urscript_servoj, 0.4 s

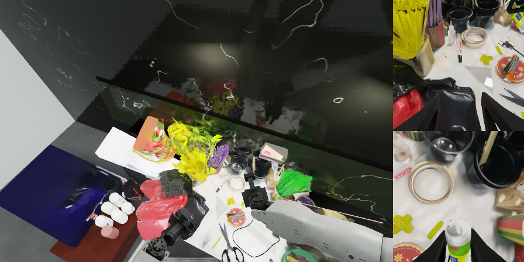R joints -21 -43 77 88 -70 -16 -49, 444 -199 147, 56 -13 -82, 16 -95 26, 24. L joints -26 18 -19 -90 -2 -5 16, 340 77 175, 67 -58 -46, -66 -75 -1, 43. Torso joints -380. Base. Camera 160 60 1056, 57 0 -82, 1 -100 0
servoj([-0.3672, -0.7454, 1.3421, 1.5349, -1.2133, -0.2711, -0.8628]) # right
rq_move(186) # right
servoj([-0.4618, 0.3222, -0.3402, -1.5730, -0.0307, -0.0886, 0.2847]) # left
rq_move(132) # left
set_torso([-0.380])
set_base([0.000, 0.000, 0.0000])

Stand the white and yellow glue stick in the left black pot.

servoj([-0.3234, -0.7026, 1.2912, 1.5118, -1.1680, -0.0256, -0.8821]) # right
rq_move(255) # right
servoj([-0.4829, 0.3224, -0.3157, -1.5917, -0.0092, -0.1029, 0.2710]) # left
rq_move(129) # left
set_base([0.000, 0.000, 0.0003])
